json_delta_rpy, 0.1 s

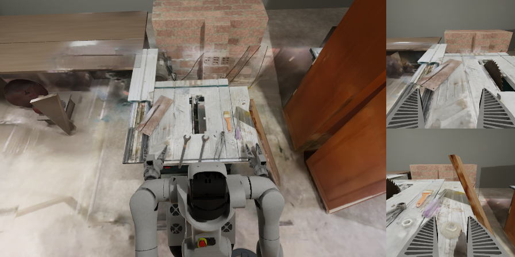R 380 -346 44, 96 4 -27, 4 -100 0, 63. L 330 270 170, 92 2 -39, 2 -100 0, 119. Camera -173 48 1292, 49 0 -87, -3 -100 -1

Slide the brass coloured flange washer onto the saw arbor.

{"right": {"position": {"x": 1.9, "y": -0.4, "z": -1.8}, "grip": 0.53}}
